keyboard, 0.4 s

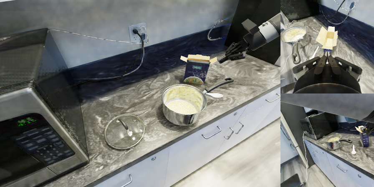R 370 347 593, -70 70 14, 20 0 98, 1. Camera 492, -5 67 74, 100 8 0

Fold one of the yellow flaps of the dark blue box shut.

> a17 r7 w5 q2 x1
